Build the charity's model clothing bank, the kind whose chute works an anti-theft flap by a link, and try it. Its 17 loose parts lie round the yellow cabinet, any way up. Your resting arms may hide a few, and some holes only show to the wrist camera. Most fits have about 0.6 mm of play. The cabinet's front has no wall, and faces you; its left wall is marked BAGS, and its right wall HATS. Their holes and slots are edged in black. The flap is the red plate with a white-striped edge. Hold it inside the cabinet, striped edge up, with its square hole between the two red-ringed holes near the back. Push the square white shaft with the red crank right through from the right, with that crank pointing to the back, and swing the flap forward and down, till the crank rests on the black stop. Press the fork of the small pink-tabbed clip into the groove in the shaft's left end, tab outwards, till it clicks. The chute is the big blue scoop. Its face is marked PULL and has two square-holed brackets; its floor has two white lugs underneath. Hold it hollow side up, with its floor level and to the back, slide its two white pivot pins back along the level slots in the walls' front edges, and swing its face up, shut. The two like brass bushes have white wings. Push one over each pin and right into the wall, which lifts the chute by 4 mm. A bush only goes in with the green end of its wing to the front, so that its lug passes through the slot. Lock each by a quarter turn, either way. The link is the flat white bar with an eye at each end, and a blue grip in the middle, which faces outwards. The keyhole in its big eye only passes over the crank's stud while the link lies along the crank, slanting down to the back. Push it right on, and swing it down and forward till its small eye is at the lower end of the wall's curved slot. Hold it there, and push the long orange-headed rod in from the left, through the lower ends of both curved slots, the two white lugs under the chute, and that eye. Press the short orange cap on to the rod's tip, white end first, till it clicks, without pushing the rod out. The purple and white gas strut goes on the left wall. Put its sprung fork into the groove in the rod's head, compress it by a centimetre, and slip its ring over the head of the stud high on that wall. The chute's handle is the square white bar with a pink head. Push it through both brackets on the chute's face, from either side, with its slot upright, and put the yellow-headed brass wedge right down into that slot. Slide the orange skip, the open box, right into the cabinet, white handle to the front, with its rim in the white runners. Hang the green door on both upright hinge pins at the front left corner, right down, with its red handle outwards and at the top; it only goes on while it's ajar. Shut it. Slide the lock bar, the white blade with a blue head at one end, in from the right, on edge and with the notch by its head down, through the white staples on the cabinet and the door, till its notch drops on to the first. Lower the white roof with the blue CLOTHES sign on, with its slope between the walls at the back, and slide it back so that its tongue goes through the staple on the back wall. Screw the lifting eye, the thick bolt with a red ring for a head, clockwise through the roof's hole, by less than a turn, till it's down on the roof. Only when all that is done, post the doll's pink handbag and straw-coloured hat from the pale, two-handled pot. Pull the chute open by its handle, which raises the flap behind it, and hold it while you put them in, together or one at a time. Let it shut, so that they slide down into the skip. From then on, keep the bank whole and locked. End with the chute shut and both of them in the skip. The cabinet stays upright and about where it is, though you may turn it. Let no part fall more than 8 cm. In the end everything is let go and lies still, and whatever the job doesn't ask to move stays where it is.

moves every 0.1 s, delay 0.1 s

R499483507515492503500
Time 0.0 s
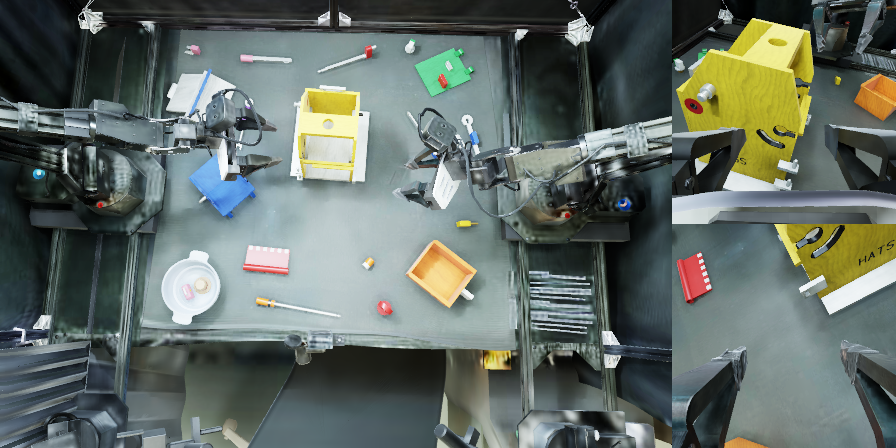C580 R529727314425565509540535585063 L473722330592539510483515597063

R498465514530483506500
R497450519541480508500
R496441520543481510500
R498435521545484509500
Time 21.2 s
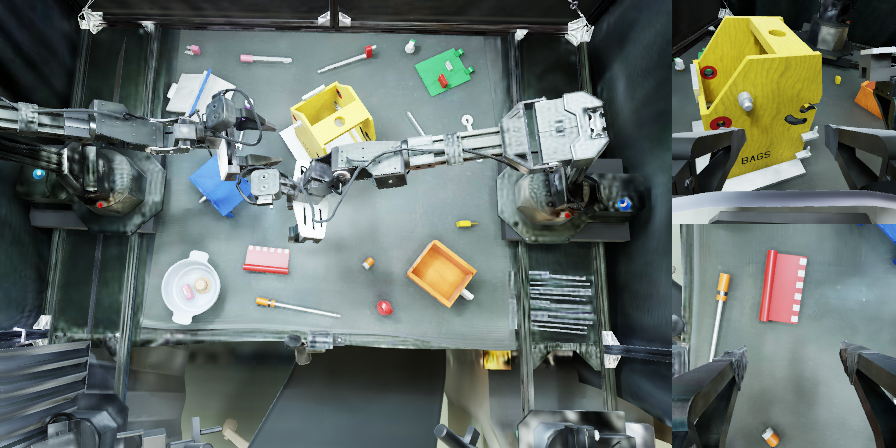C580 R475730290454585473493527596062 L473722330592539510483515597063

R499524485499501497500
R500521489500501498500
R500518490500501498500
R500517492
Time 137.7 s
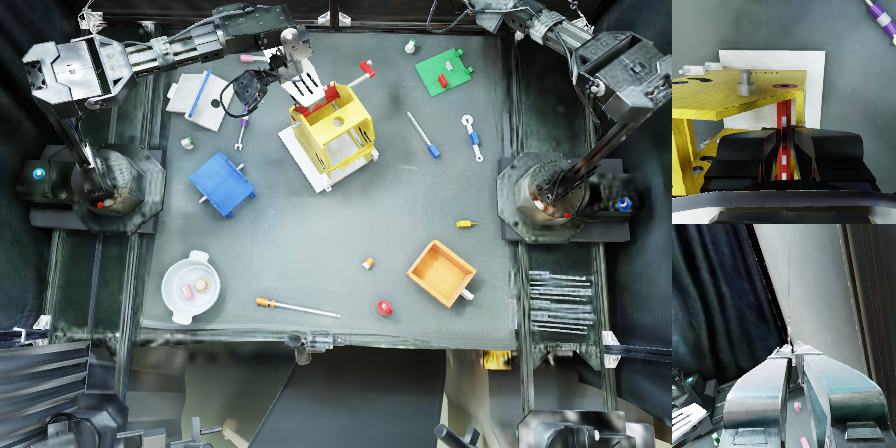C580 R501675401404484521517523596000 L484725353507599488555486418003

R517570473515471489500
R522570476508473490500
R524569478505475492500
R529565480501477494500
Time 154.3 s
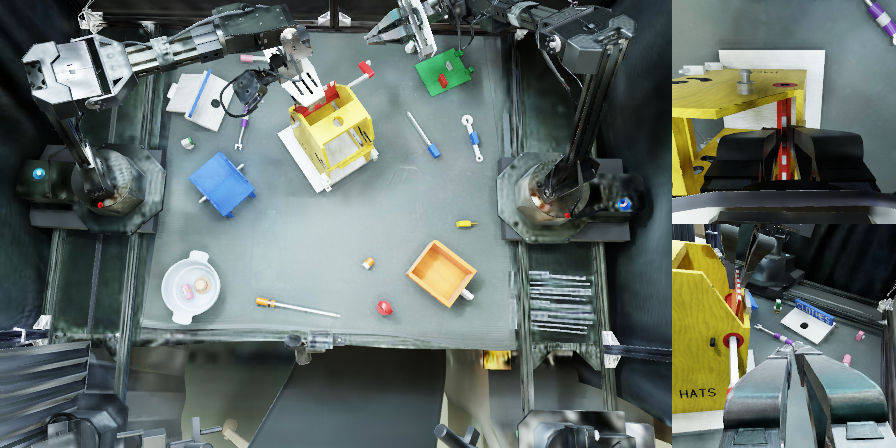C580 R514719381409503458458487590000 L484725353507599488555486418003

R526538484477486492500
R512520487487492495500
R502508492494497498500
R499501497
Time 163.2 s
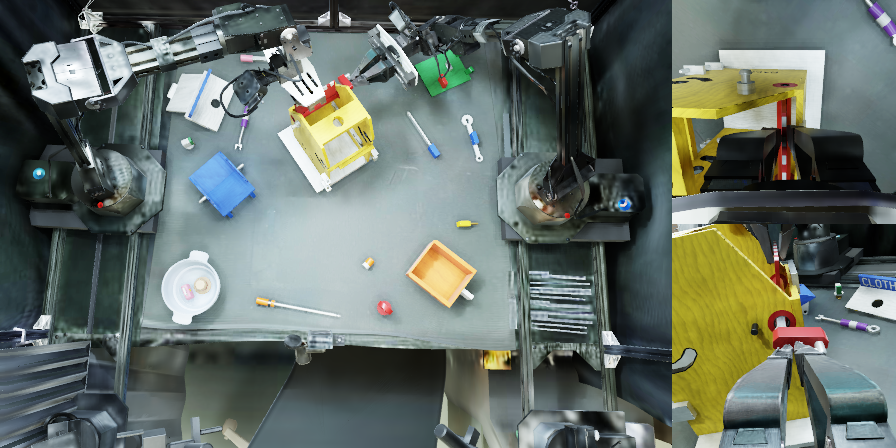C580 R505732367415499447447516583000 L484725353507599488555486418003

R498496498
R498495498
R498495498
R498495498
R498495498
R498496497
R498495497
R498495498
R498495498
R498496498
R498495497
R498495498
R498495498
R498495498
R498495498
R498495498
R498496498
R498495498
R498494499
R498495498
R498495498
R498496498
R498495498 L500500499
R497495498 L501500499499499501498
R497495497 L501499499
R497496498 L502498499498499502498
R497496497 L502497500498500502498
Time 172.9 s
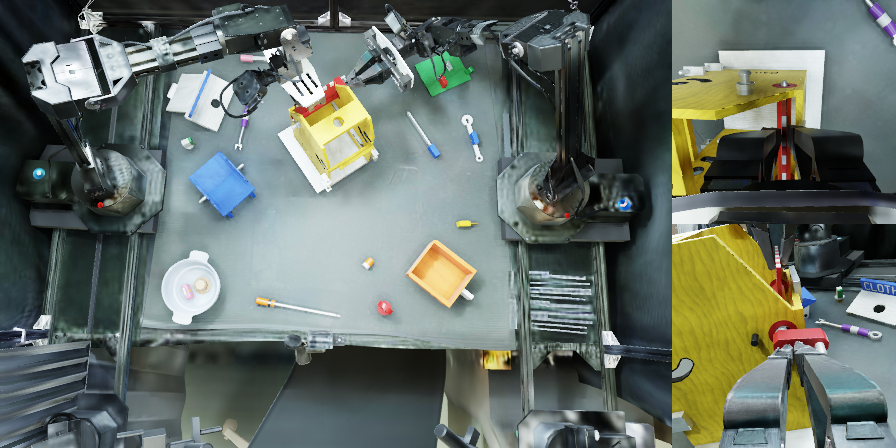C580 R503732366415499447447515584000 L484725353507599488555486418003

L499499500500500500514
L499498500500500500506
hold
R501500502
R502501503 L498501500
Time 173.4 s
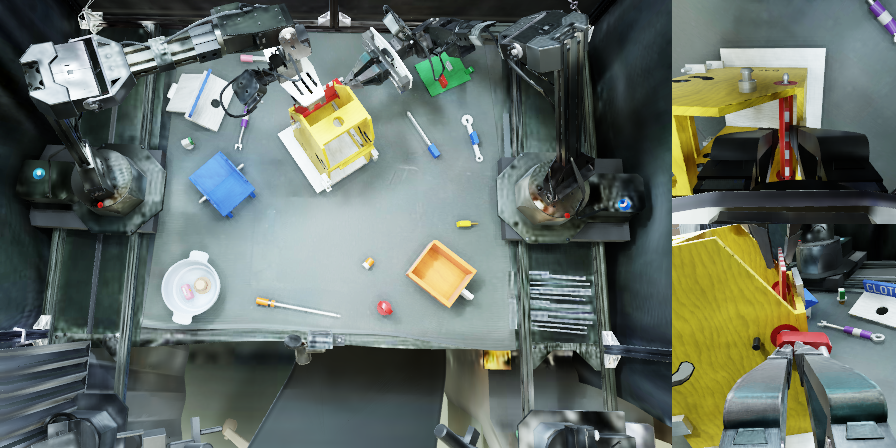C580 R502731365416499446446515583000 L485724353508599488555486418008

R502500502 L498501500
R502500502 L498501500
R502500502 L499502501
R502501502
R502501502
R502500502
R502501502
R502500502
R502500502
R502501503
R502500503
R502501503
R502500502
R502501502
R502501502
R502500503
R502500503
R502501503
R502501502
R502500503
R502501502
R502501502
R502500502
R502501502
R501500502
R500500501
hold
R501501502
hold
hold
hold
R501501502
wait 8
L500498500500500500493
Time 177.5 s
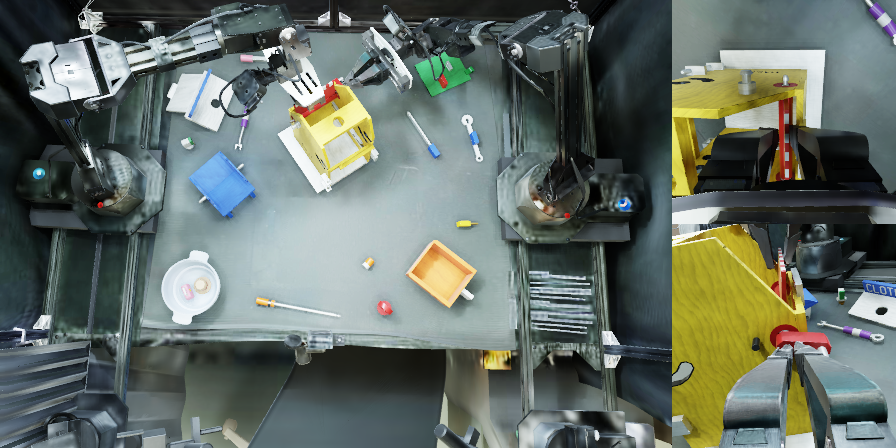C580 R502731365416499446446514583000 L484724353507599488555486418008

L501496500500500499493
L500497500
L500497500
L501497500
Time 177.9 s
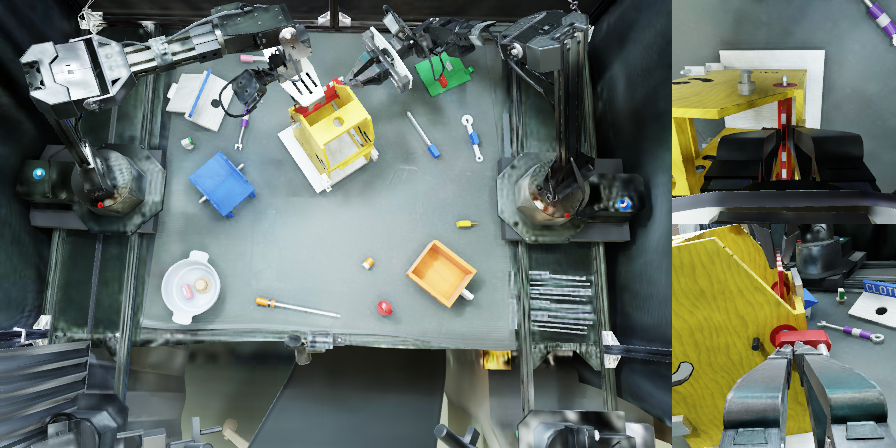C580 R502731365416499446446514583000 L484724353507599488555486418003

L500497500
L500497499
L500497500
L500497500
L500498499
L500497500
L500497500
L501497500
L500497500
L500498500
L500497499
L500498500
L500498500
L500498500
L500497500
L501497499
L501497499
L500497500
L500497500
L500498500
L500498499
L501497500
L501497499
L500498499
R505500502 L501497500
R509500506 L500498500
R510500507500499500540 L501497499
R509501507500500500540 L501497499
R504500504500499500540 L500497500
R500500503500499500524 L500498500
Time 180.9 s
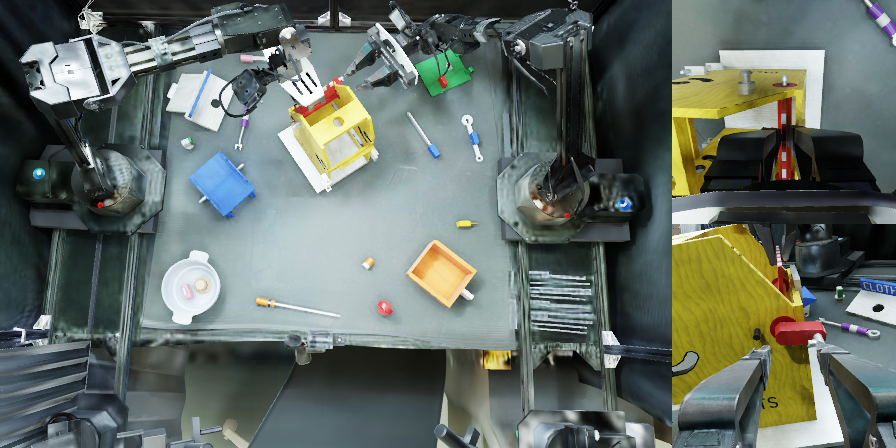C580 R505731367416499446446514583037 L484724353507599488555486418003

R498500502500499500511 L500498500
R497500503 L501497499
R497501503 L500498500
R496503503499499500500 L500498500
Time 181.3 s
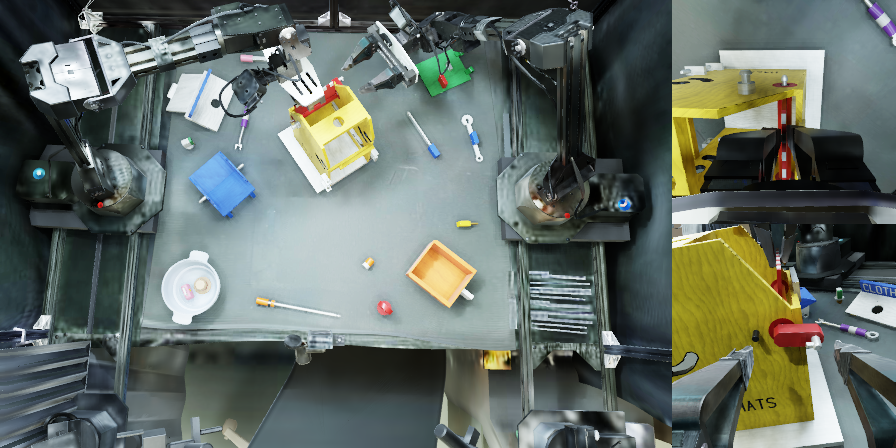C580 R505730368416499445446514583054 L484724353507599488555486418003

R495503501 L500498500
R494504500 L500497499
R492503498 L500498499
R489503495 L500497500
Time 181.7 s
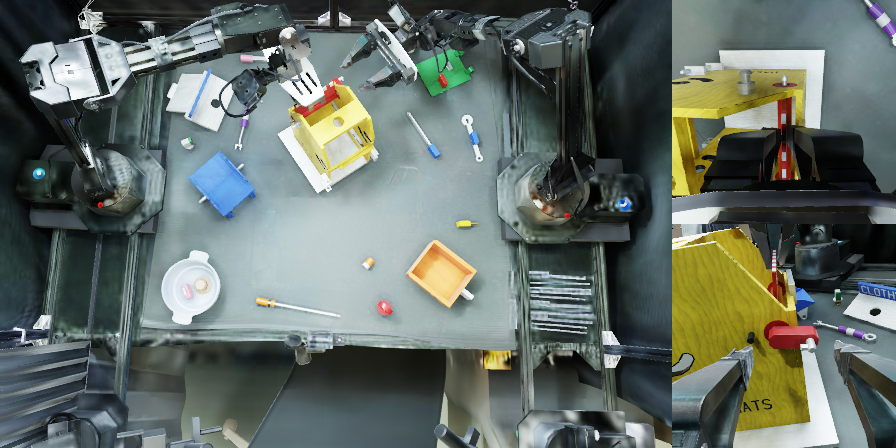C580 R504730369416499445446513583054 L484724353507599488555486418003

R488503493 L501497499
R490503494 L500498499
R491504495 L500498500
R491504495 L500498500
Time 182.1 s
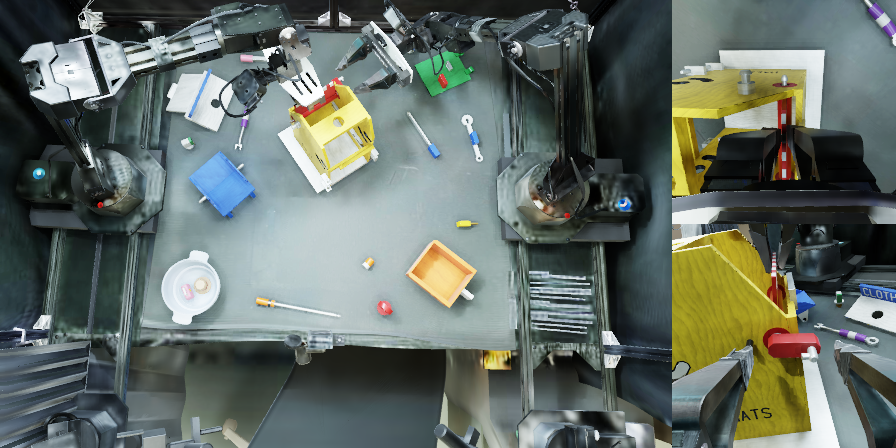C580 R502730367416499445445513583054 L484724353507599488555486418003

R489503494 L500498499
R489504493 L500498499
R492503495 L500498499
R494503497 L500497499
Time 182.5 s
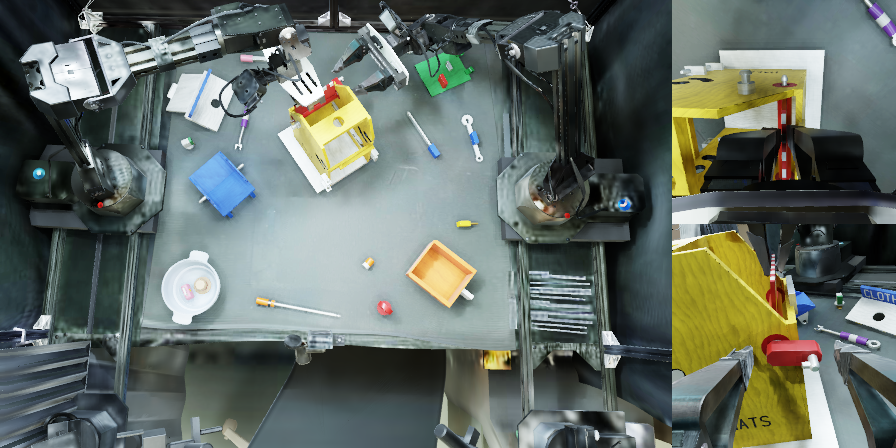C580 R500730366416499445445513583054 L484724353507599488555486418003

R496504498 L500497500
R496503498 L500498500
R496503499 L500498500
R496503498 L500498500
R497504499 L500498500
R496505498 L500498500
R496503499 L501497499
R496503498 L500498499
R497504499 L500498500
R497504499
R497504499 L501498499
R496504498
R496503499 L500498499
R496504498
R496504498 L501498500
R497504498 L500498499
R497504498
R496504499 L500498499
R497504498
R497504498
R497504499
R497504498 L501497499
R497504498 L500498500
R495506498500499498500
R493508499500500497500 L501498499
R494508498
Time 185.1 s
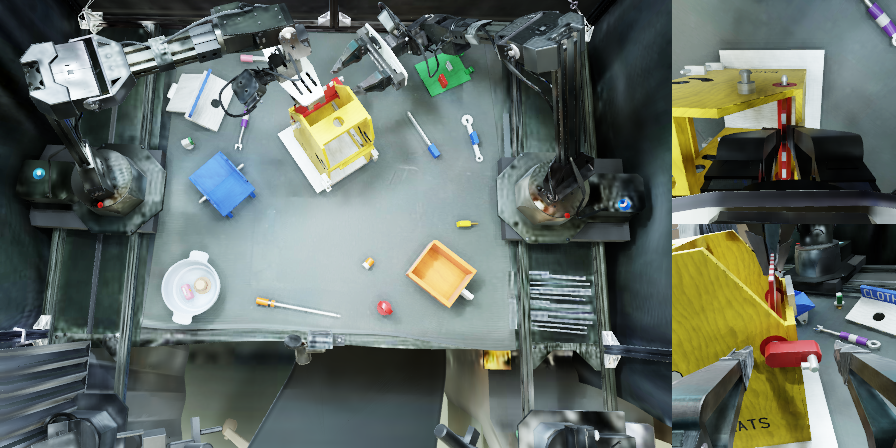C580 R499730366416499445446513583054 L484724353507599488555486418003

R495506497
R496504497
R497504497
R497504497
R496504497
R497504497
R496504497
R497504497 L501498500
R497505497
R497505498
R496504497
R497505497
R496504498
R497505497
R497505497
R497504497
R497505497
R497505497
R497505497
R496504496
R497505497
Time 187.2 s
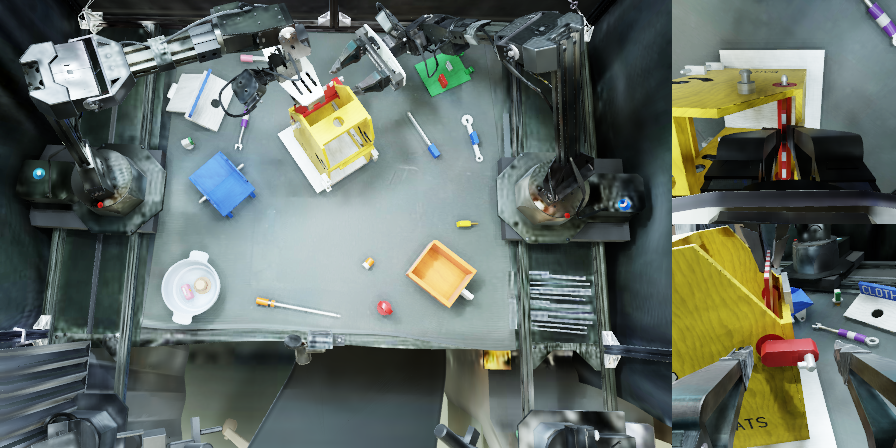C580 R499731366416501446446514583054 L484724353507599488555486418003

R498504497
R497503497
R497503497
R498502497499499499460
R497500497500499500460
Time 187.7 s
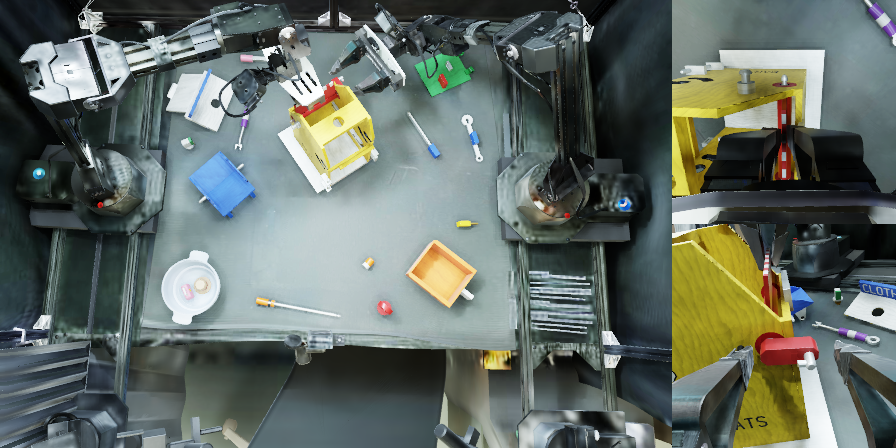C580 R499731366416501446446514583048 L484724353507599488555486418003

R498500498500499500460
R497501498500499500462
R497501498500499500462
R497501498500500500462
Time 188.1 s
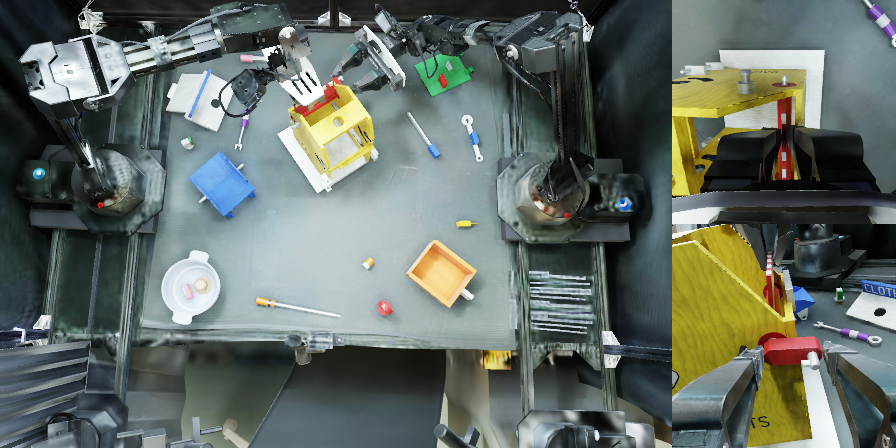C580 R499731366416501445446514583039 L484724353507599488556486418003

R498501499
R498501498
R498501499
R498501498
R498501499
R498501499
R498501499
R498501499
R498501499
R498501499
R498501498
R498501498
R497501499
R498501499
R498501499
R498501498
R498501499
R498501499
R498501499
R498501499
R498501499
R498501499
R498501499
R498500499 L500499500500500500516
R498501499 L500499500500500500516
L497502500500500501511
L494510501499499504500
